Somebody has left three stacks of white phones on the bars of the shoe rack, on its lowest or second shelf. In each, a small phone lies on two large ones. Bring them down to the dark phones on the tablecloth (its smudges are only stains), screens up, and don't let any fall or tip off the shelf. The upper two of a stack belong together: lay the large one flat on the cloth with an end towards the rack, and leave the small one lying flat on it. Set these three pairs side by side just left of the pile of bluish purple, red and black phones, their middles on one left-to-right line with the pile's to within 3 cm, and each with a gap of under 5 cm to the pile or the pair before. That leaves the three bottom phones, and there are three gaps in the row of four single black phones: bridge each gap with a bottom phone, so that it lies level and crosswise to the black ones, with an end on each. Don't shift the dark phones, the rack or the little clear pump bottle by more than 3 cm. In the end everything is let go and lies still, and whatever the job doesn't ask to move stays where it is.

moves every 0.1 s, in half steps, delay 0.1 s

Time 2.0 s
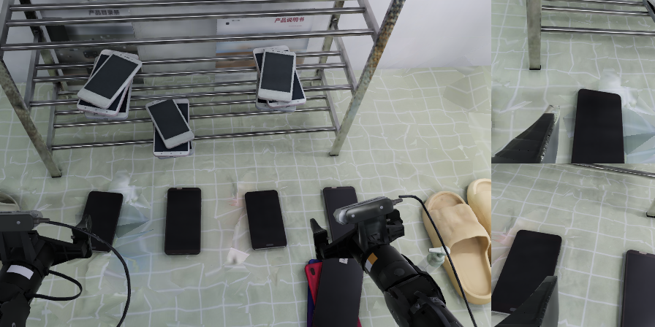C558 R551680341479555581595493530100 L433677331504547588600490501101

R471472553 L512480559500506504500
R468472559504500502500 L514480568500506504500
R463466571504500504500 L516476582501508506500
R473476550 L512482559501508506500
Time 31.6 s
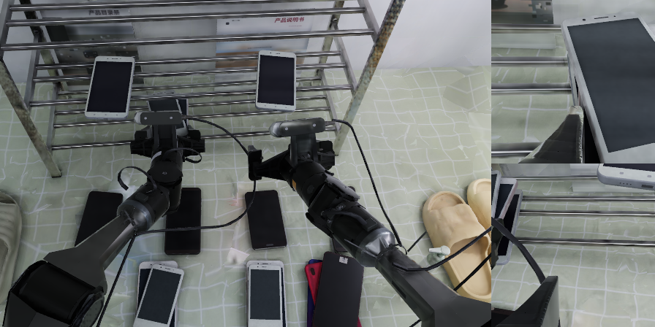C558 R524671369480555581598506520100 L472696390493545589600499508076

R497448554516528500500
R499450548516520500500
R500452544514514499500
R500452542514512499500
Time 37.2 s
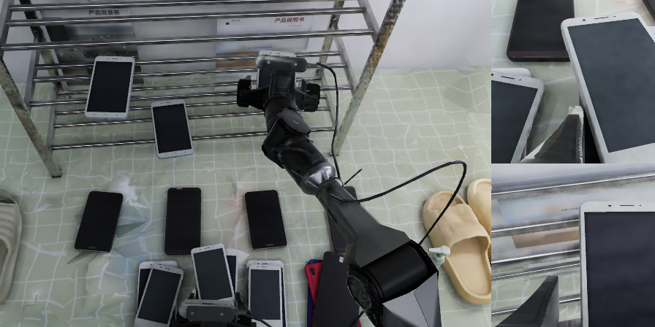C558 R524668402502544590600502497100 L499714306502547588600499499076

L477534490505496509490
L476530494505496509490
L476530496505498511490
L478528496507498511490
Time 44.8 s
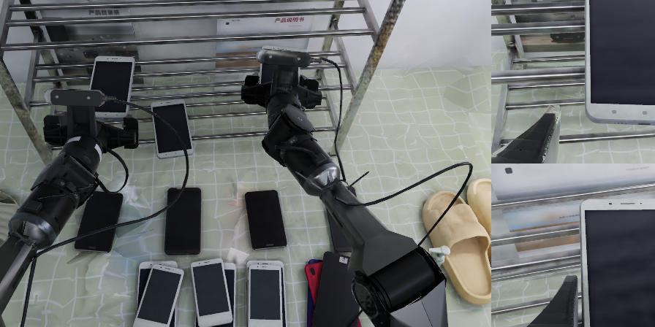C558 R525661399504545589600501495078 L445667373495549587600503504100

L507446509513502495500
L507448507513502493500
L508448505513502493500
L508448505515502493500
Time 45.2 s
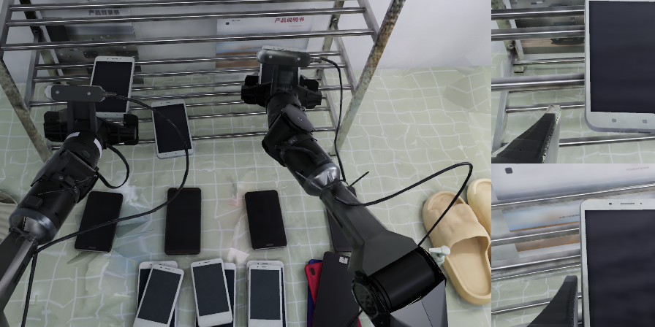C558 R525661399504545589600501495078 L445667374495550587600503504100

L508448505515502493500
L506454503513502495500
L506460503510502497500
L504470500508502497500
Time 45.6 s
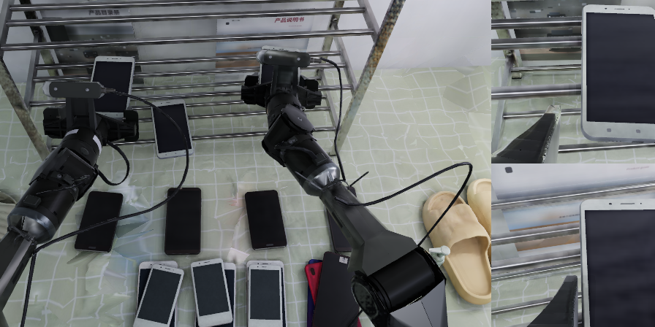C558 R525662399504545589600501495078 L445662375496546588600501504100

L502486500
L502496500
hold
L500504498
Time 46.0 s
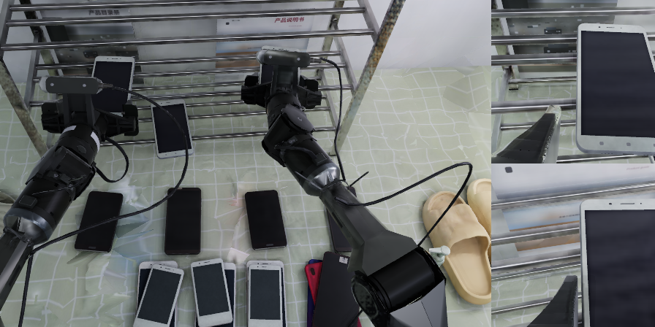C558 R525662399504545589600501495078 L446660375497544590600500503100

hold
L500504498
hold
hold
L500504500
L500504500
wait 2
R499498486500496500490 L499508508
R497496472500490500490 L500512518
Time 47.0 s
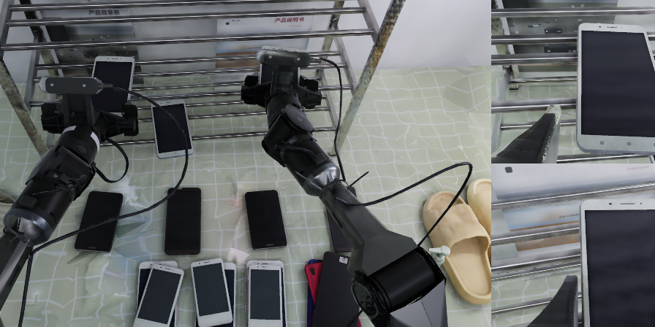C558 R524662398503545589600501496078 L446660375497544590600500503100

R493494445500480500490 L501518528
R489486427502474500490 L501520536
R490484435504476500490 L501516532
R482488432504474500490 L501512530
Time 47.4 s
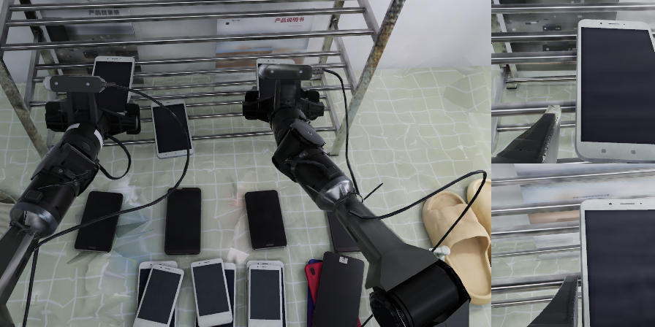C558 R523662390494546588600501506078 L446663378497545589600500503100

R477498427504472500490 L501512532
R471504423502470500490 L501512534
R461512426502466500490 L499516534
R455518429502464500490 L499516536
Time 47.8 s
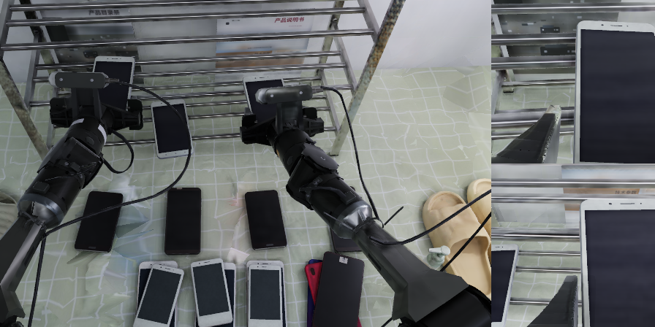C558 R519662379480545587598502522078 L446665382497545589600500504100

R457518442502468498490 L499514532
R451526449502466498490 L501514532
R444532454502464498490 L501514532
R453528463502468498490 L500510526
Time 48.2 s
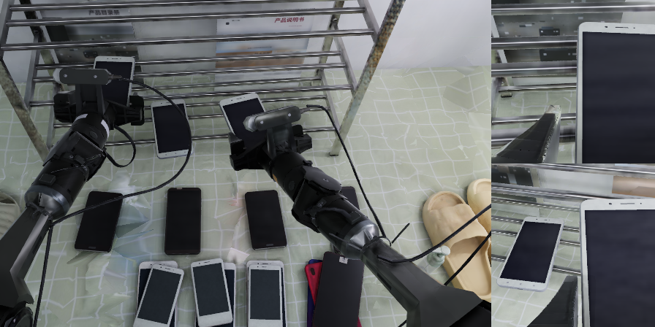C558 R510667369461545580591503542078 L446669387497545589600500504100

R449532467502466498490 L500508522
R443540470502462498490 L500506520
R452536477500470498490 L500504516
R448544479500466496490 L501504512
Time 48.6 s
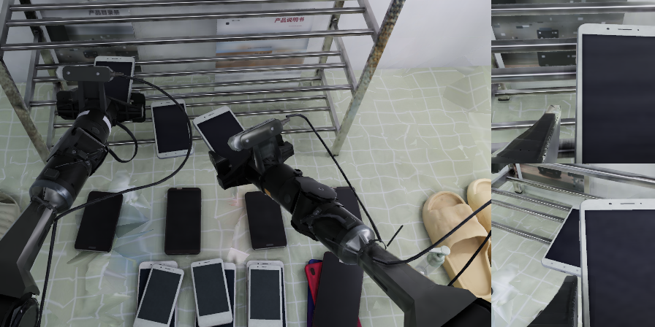C558 R500672364446543572581502559078 L446670390497545589600500503100

R444548479498464498490 L499502508
R456540482498472498490 L501500506
R451538483498468500490 L499500506
R445538485498464500490 L499500506
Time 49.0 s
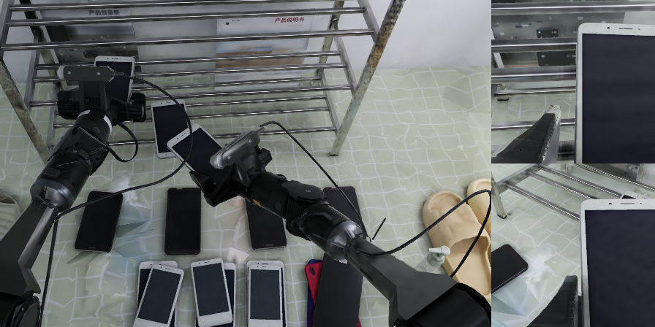C558 R491679360434545561568501573078 L446670390497545589600500503100

R457528488498472502490 L499500506
R455534486498470500490
R449538487498468500490
R461530492500474500490
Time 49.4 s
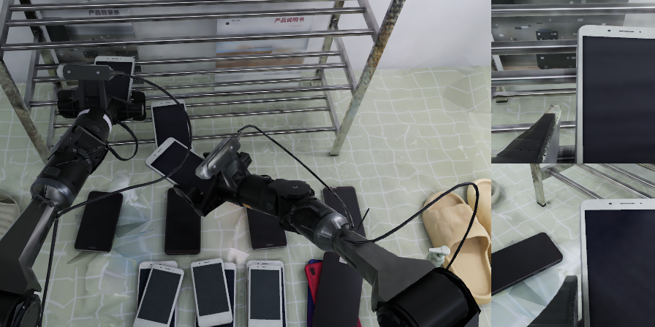C558 R481685357424545546552501585078 L446670391497545589600500503100

R459536488498472500490
R453542487498468502490
R463532490498474502490
R461540486498472500490
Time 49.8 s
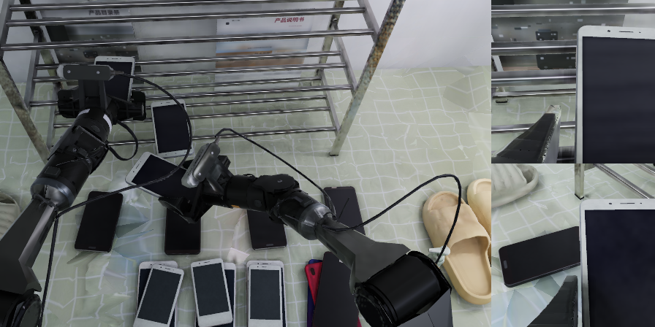C558 R473691354416545531536502593078 L446670391497545589600500503100

R455546486500468500490
R461538488498474500490
R463548484498472500490
R460554482498470500490
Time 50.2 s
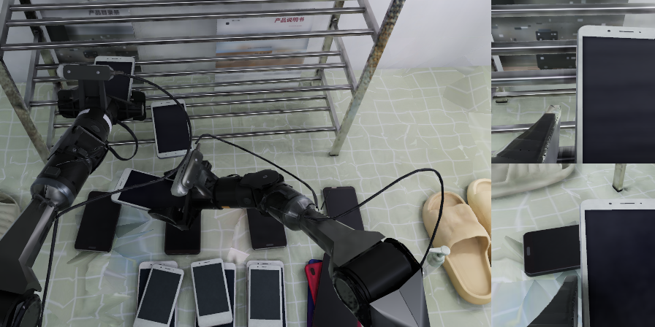C558 R467698352413546517520502598078 L446670391497545589600500503100

R460552482498472502490
R466556483496478502490
R475552488498484502490
R481546492500488500490
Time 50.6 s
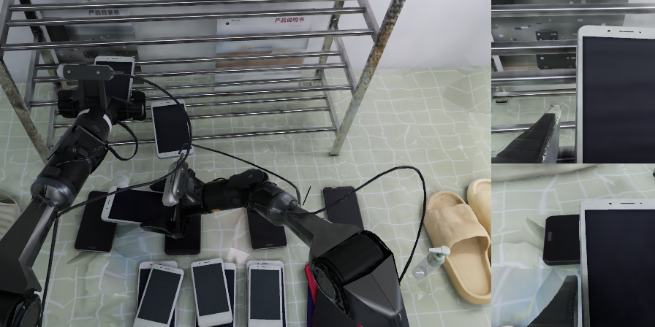C558 R461708350411546503506504600078 L446670391497545589600500503100

R486532497500492500490
R492526497
R496520500
R498520500
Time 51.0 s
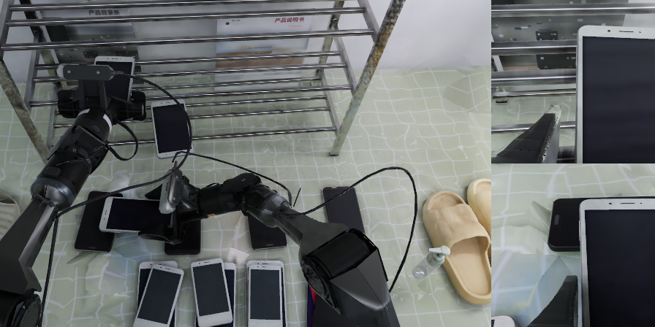C558 R459714349412547500501504600078 L446670391497545589600500503100

R498518502
R496510502
R496508502
R498510504
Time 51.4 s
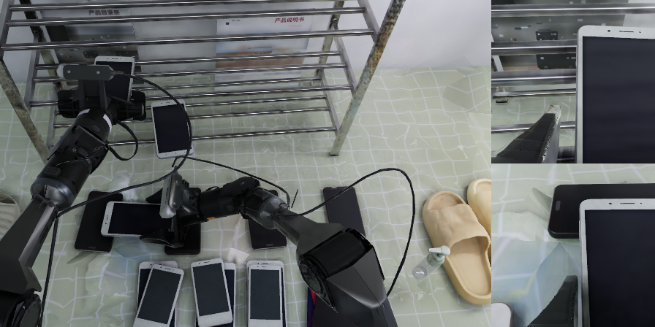C558 R459717348412547499501503600078 L446670391497545589600500503100

R498512504
R498510504
R498502504
hold
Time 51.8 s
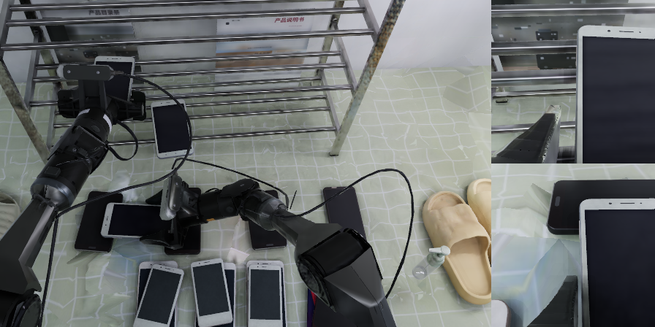C558 R459719348412547499501503600078 L446670391497545589600500503100

hold
hold
hold
R500502502498504502514
R502504500498502500513
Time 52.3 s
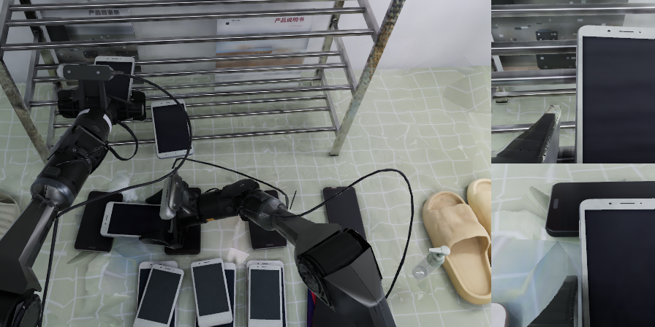C558 R459718349411546500502503600081 L446670391497545589600500503100

R502504500498502500509
R502506498
R502506498
R504506498
R502504498
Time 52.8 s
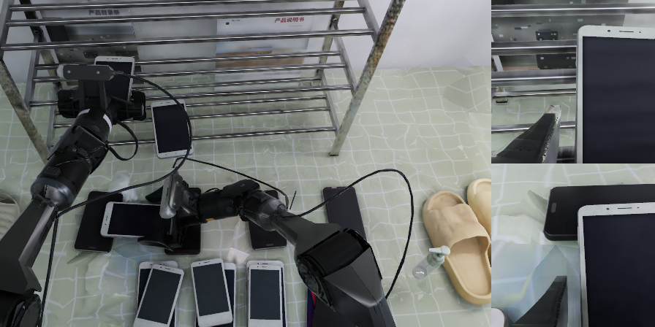C558 R459718349411545500502504600090 L446670391497545589600500503100

hold
hold
hold
hold
R504490502 L500498500500502500481
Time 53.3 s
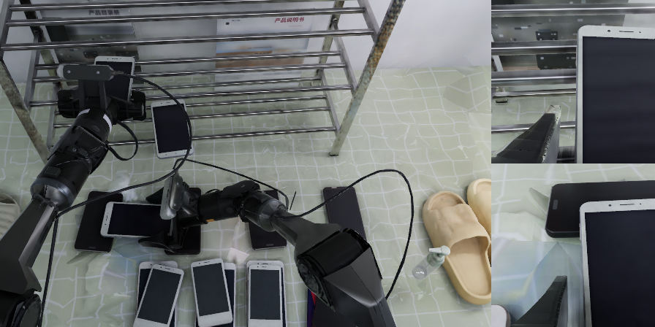C558 R459719349411545500502505600090 L446670391497545589600500503100

R506480503 L502500500500502500481
R514460501 L500498500500502500470
R520448500 L500498500500500500478
R540442498502504498511 L500498500500500502483
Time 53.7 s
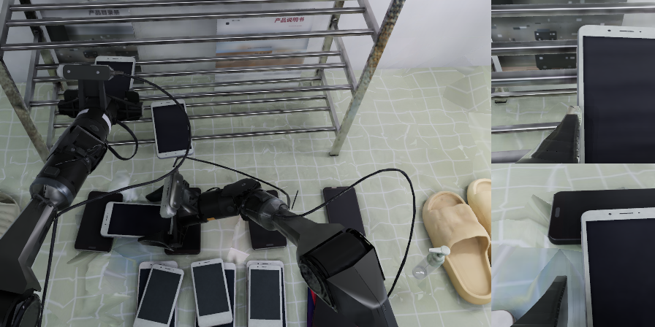C558 R459715348411545500502504600090 L446670391498545589600500503078

R557440495502506498511 L500498500500500500483
R560448498500508498505 L500500498500500500483
R566456498500512496500 L500494498
R575462495500514496500 L500490498
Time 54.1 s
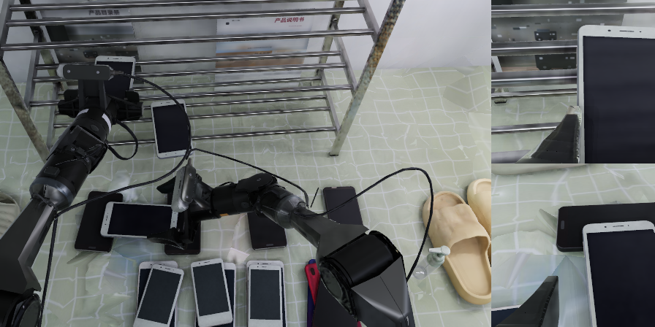C558 R468704347411546504507504600100 L446670391498545589600500503078

R583464494501516494500 L500486496
R587468498501520494500 L501478492
R588468500500524496500 L501470490
R588472500500526496500 L499464486
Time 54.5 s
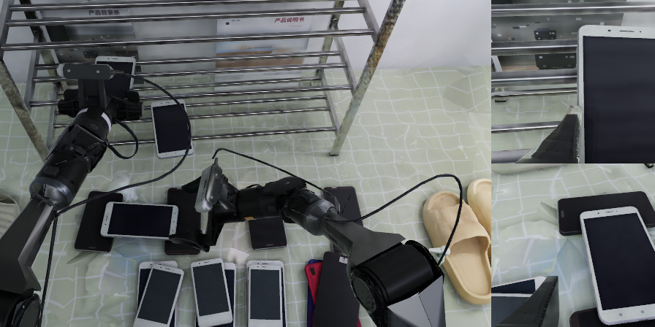C558 R481698344413549511516505599100 L446670391498546589600500503078

R589474498500528496500 L500462482
R589476498502528496500 L502458480
R589476498502528496500 L504460480
R591478499502530498500 L504468484
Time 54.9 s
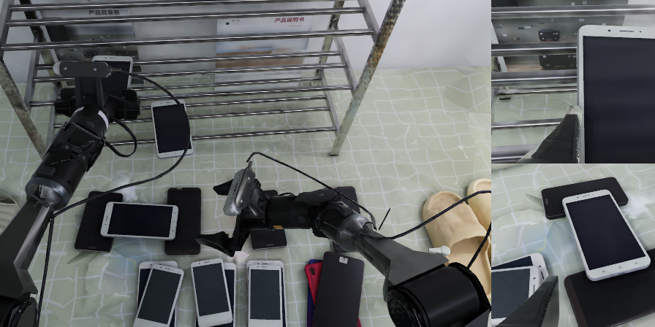C558 R495694342417550523530504595100 L445667389497546589600500503078

R591478497502532498500 L503478488
R591480497502532498500 L505484490
R591480497502534498500 L505484492
R593480495502536498500 L505482492
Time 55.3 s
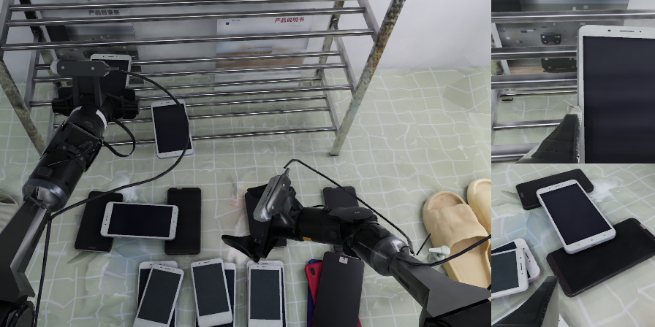C558 R509690340422550537545504589100 L445666388497546589600500503078

R587482496502534498500 L505482492
R587484496502534498500 L505484494
R589484494502536500500 L502490496
R577486495502534500500
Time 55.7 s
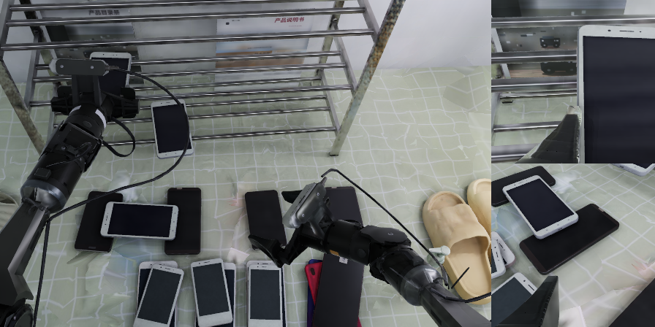C558 R523687338431550552560501580100 L445664387497545589600500503078

R579486496504536502500
R585484494504540502500
R571488497502534502500
R573488495504534502500
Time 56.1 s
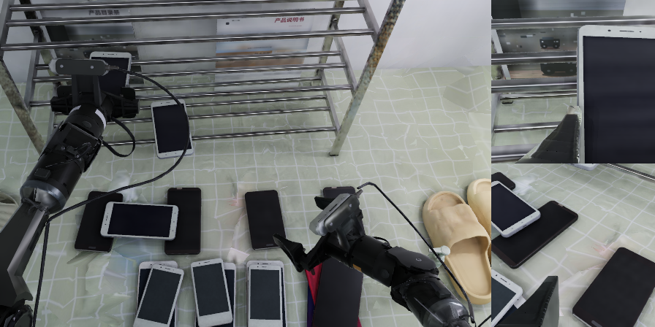C558 R535684336441548565574500567100 L445664387497545589600500503078

R581486494504540502500
R565490496504532502500
R567490496504534502500
R575488493504538504500
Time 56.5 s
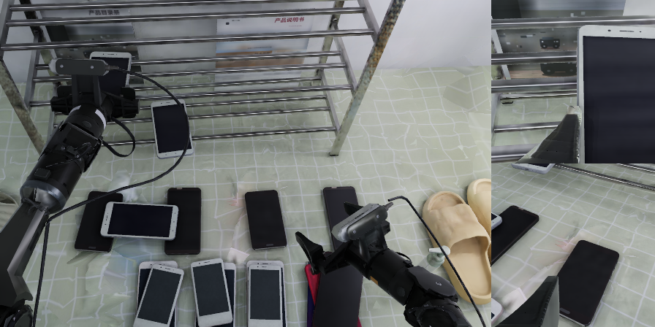C558 R546682334453545576585499553100 L445664387497545589600500503078

R583484492506544505500
R579486492506542505500
R565488494504536504500
R553492495502530504500
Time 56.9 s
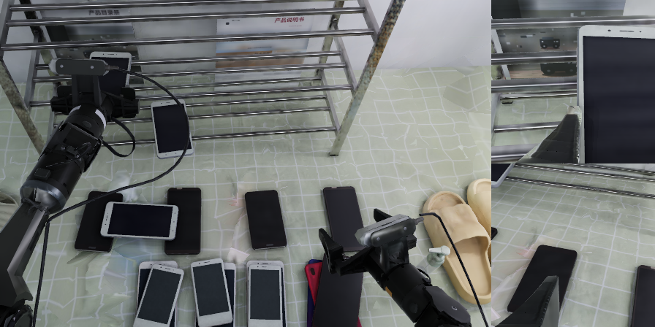C558 R557679332469541586594500534100 L445664387497545589600500503078

R545492494502524502500
R541494496502522502500
R534496497502518502500
R530496497500516502500
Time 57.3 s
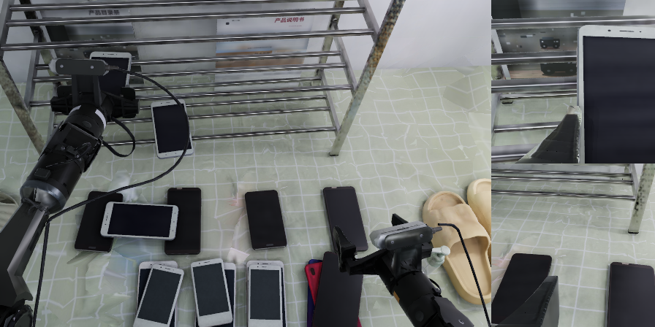C558 R563678331478539589597502523100 L445664387497545589600500503078

R522498498500510500500
R520498498500510500500
R522498498500510500500
R524498496500512500500
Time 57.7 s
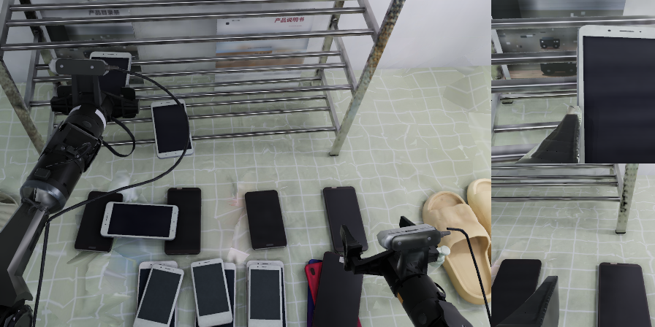C558 R565677331482539590598502518100 L445664387497545589600500503078

R522498498500512500500
R516500500500508500500
R510502501
R506502501
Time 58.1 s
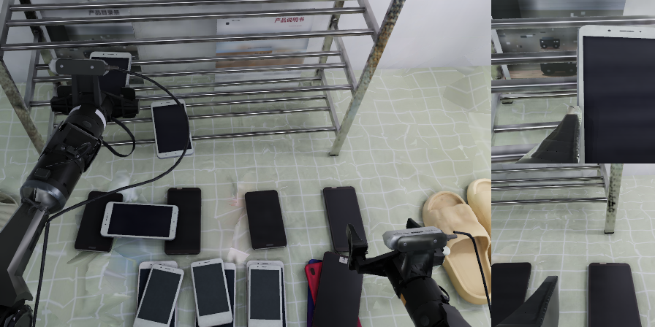C558 R568677330486538591599503514100 L445664387497545589600500503078

R506500501
R504500500
R504500500
hold
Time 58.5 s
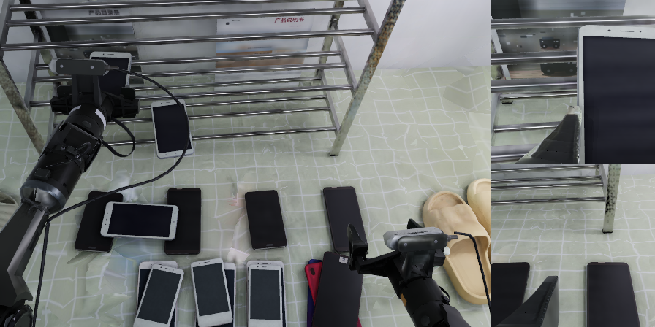C558 R568677330486538591599503514100 L445664387497545589600500503078

hold
hold
hold
hold
L502498484
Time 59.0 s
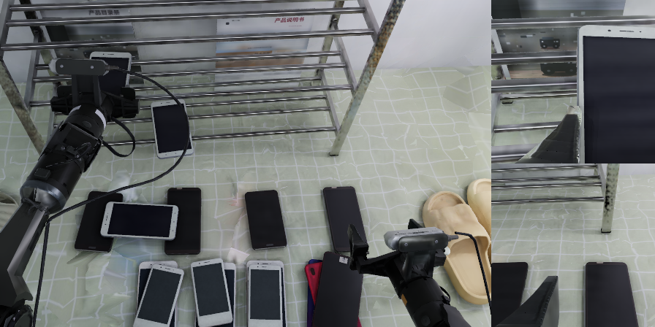C558 R568677330487538591599503513100 L445664387497545589600500503078

L505498466
L512496443500504500490
L517492427502506500490
L516492433504508500490
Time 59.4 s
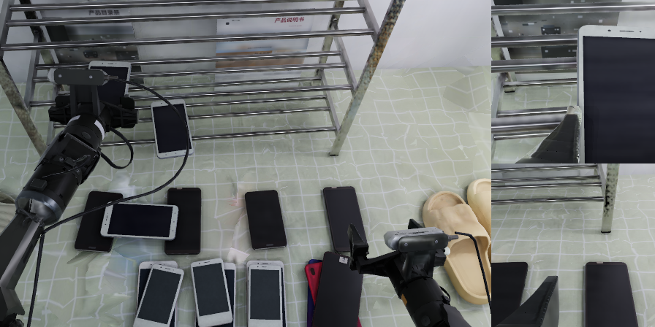C558 R568677330487538591599503513100 L446664379498547588600501502078

L524498434504510498490
L531508433502514498490
L537514427502516498490
L529510451502512500490
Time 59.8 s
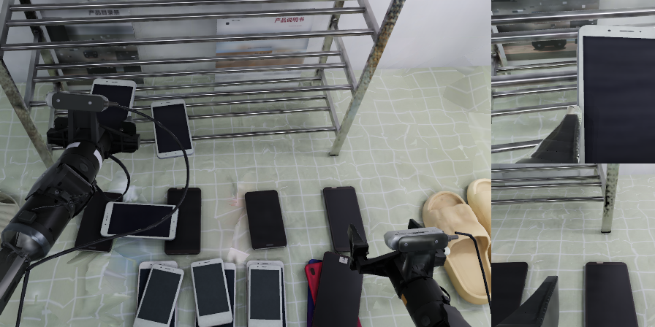C558 R568677330487538591599503513100 L450665366504545589600500495078

L536520459502518500490
L546532460502526500490
L550540459500528500490
L560546464500534500490
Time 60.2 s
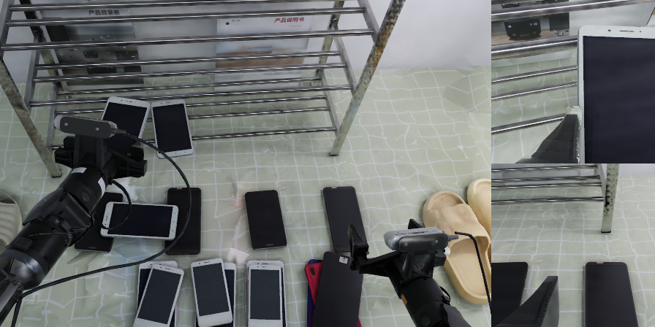C558 R568677330487538591599503513100 L456669359515545588599501483078

L565550472500540500490
L550536483500532500490
L551540487498534500490
L553550489496538500490
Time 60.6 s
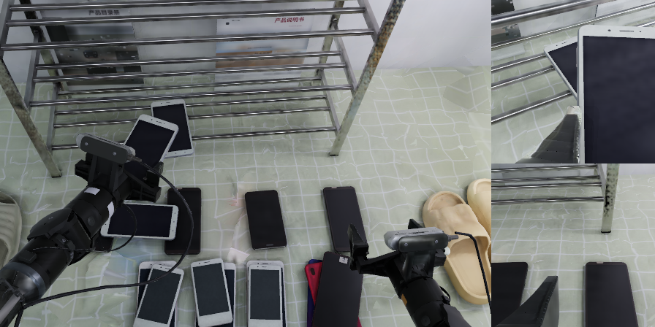C558 R568677330487538591599503513100 L465673355532543584593501464078

L557562489494544501490
L557566489494546501490
L557564489494546501490
L555560491494546499490
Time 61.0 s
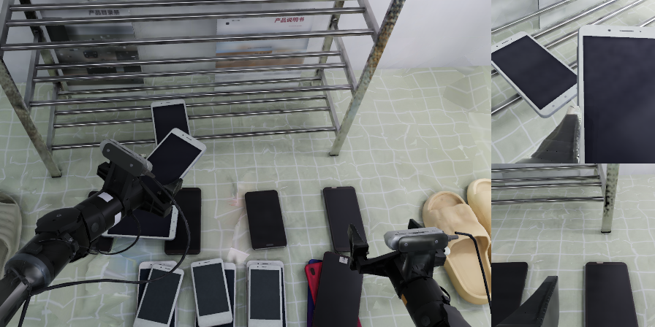C558 R568677330487538591599503513100 L475682352553545572580500441078

L555554493496546500490
L555550493498546500490
L553552493498546500490
L551556493500546502490
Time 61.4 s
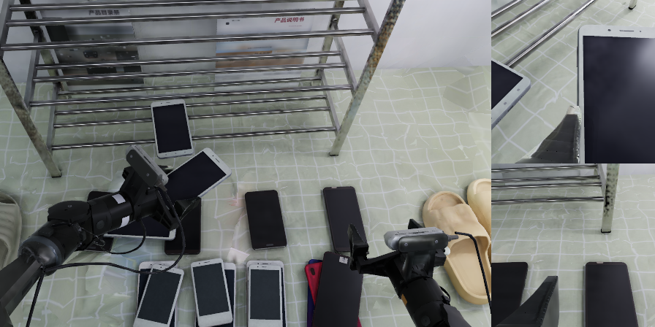C558 R568677330487538591599503513100 L484690350571545554562498421078

L547560490498546502490
L547564488498546502490
L545570488498546502490
L543576488498544500490
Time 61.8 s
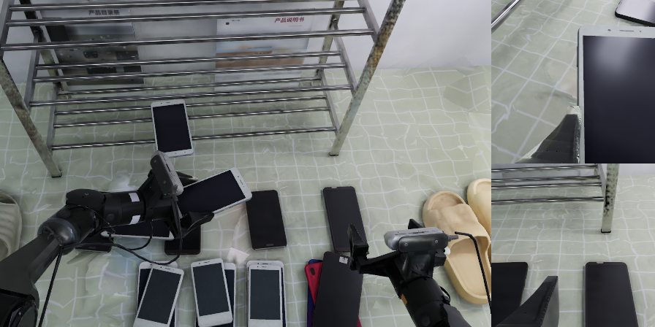C558 R568677330487538591599503513100 L492700348583546533538498408078

L531556491498530500490
L523554492498522500490
L518552496498516500490
L518552498500516500490
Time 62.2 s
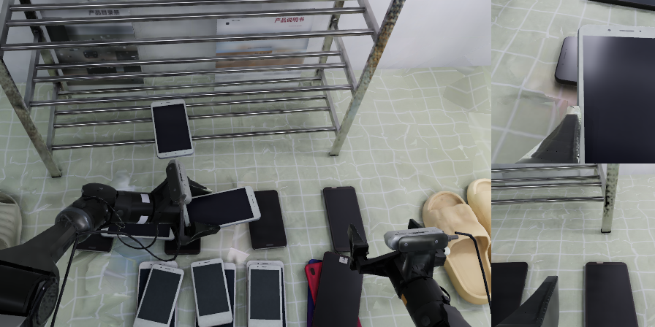C558 R568677330487538591599503513100 L495709347587546520523497403078

L514544497498512500490
L510538499498508500490
L506532499
L504530500
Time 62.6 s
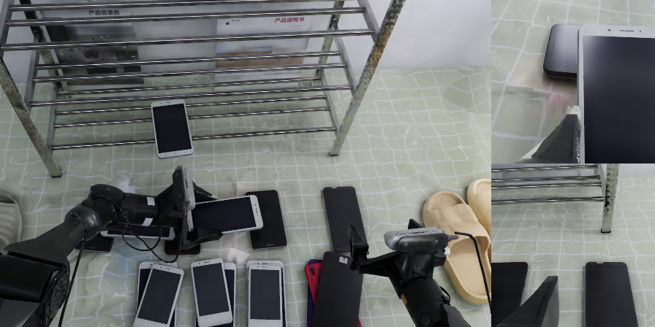C558 R568677330487538591599503513100 L497714347588546515518497402078

L504530500
L504522502498500500490
L504520502
L504520502
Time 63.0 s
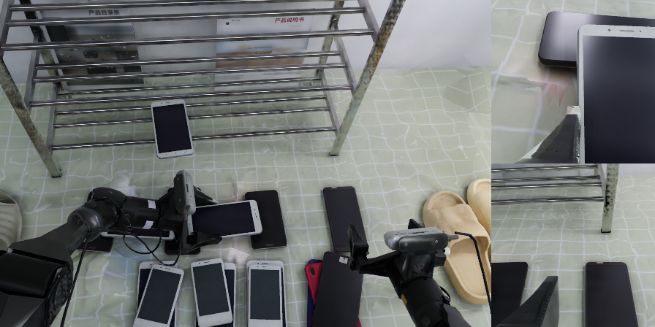C558 R568677330487538591599503513100 L497717346587547514517497401078

L504524502
L504520504
L504516504
L504510504
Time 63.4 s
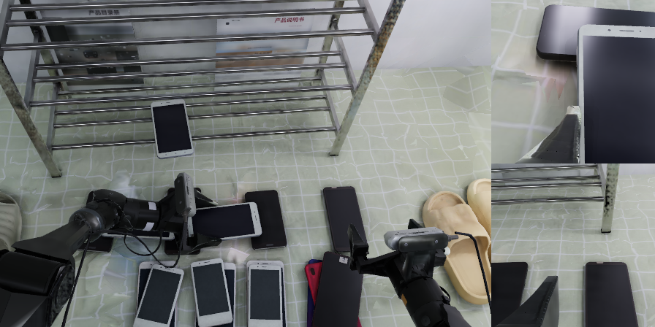C558 R568677330487538591599503513100 L497719346587547513516497401078

L504508504496498500514
L504508504496498500513
L504508504496498500509
L502512500
